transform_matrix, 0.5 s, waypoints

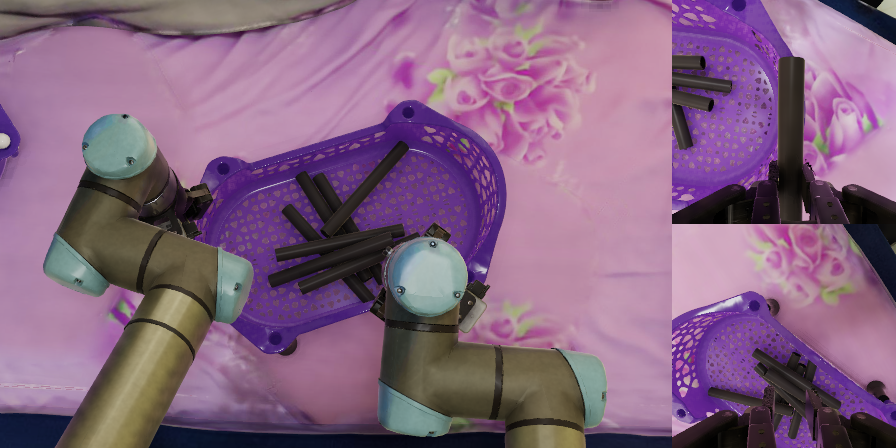R 397 -96 257, 21 2 -98, -83 53 -17, 28. L 454 225 167, -5 -5 -100, -49 87 -2, 20. Camera 150 -24 1433, 25 2 -97, 7 -100 0
right matrix: -0.513 -0.831 0.213 0.397 -0.849 0.528 0.018 -0.096 -0.128 -0.172 -0.977 0.257; gripper: 0.028
left matrix: -0.873 -0.485 -0.047 0.454 -0.483 0.874 -0.050 0.225 0.066 -0.021 -0.998 0.167; gripper: 0.020

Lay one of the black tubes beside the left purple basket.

right matrix: 0.060 -0.993 0.100 0.412 -0.993 -0.070 -0.099 0.038 0.105 -0.094 -0.990 0.130
left matrix: -0.985 -0.173 -0.014 0.438 -0.172 0.985 -0.019 0.409 0.017 -0.017 -1.000 0.127; gripper: 0.000
